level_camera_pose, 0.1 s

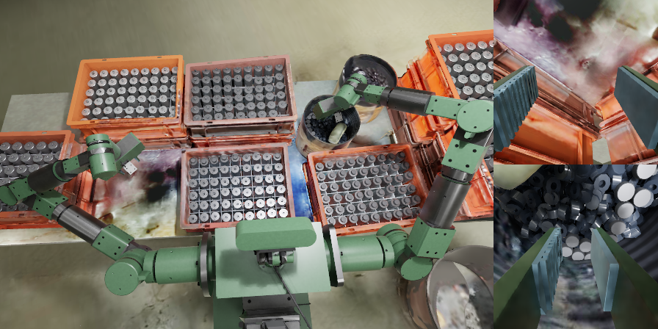R 305 976 571, -7 98 16, -93 0 -37, 22. L -410 888 335, -15 98 15, -69 0 -72, 59. Camera 1128, -1 94 35, 100 1 0
R576744393493598516407500463022 L397722334485598515431500428059

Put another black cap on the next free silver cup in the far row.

R577750395494599516407500463022 L398722334485598514430500428060
